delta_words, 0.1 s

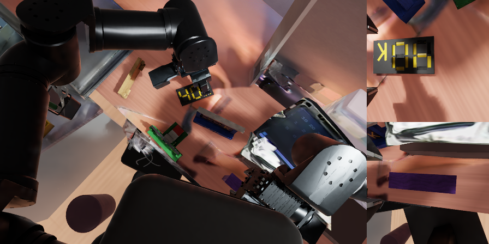R 147 669 -22, -11 99 9, -63 0 -78, 54. L 56 790 293, 16 99 2, -33 3 94, 71. Camera 853, 0 98 20, 100 0 0

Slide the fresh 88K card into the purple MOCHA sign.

R right 21 down 38 near 19 tipaway 1 cw 3 tipleft 1 open 1 L right 4 down 6 away 3 tipaway 2 ccw 2 tipright 1 open 1
